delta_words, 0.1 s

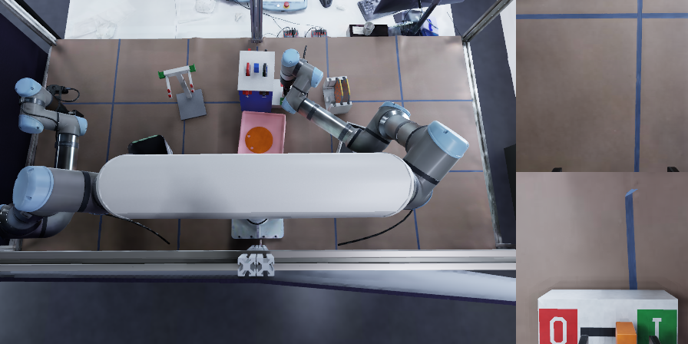R 131 1525 768, 0 100 0, -4 0 -100, 56. L -878 1375 535, -3 100 -7, 100 3 1, 88. Camera 1607, -1 98 21, 100 1 0

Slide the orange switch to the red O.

R left 2 down 18 away 3 tipaway 0 close 1
